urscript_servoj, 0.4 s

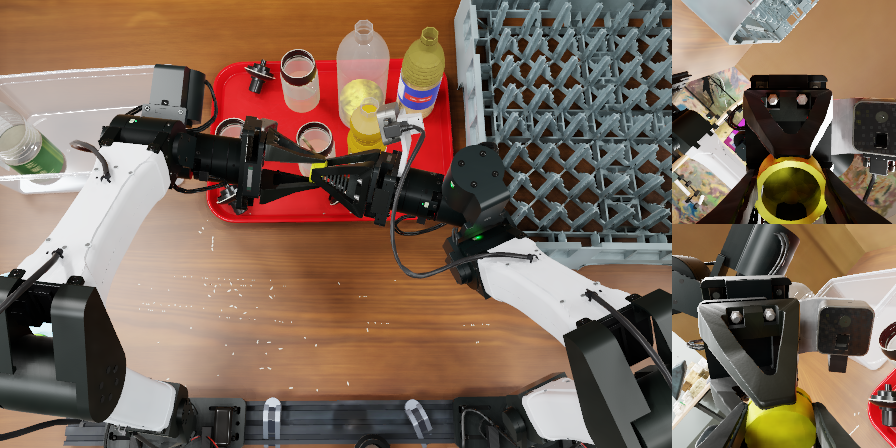R joints 23 88 35 52 -51 45, 299 29 238, 26 97 -1, 67 -19 -72, 31. L joints -6 96 69 -45 78 -63, 300 44 240, -6 -98 -18, 70 -17 69, 31. Camera 18 5 889, 31 1 -95, -1 -100 -2
servoj([0.4066, 1.5307, 0.6159, 0.9113, -0.8840, 0.7791]) # right
rq_move(171) # right
servoj([-0.0970, 1.6723, 1.1971, -0.7872, 1.3637, -1.0958]) # left
rq_move(172) # left

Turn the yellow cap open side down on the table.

servoj([0.4046, 1.5288, 0.6193, 0.9049, -0.8948, 0.7788]) # right
rq_move(255) # right
servoj([-0.0963, 1.6761, 1.2011, -0.7863, 1.3629, -1.0944]) # left
rq_move(115) # left
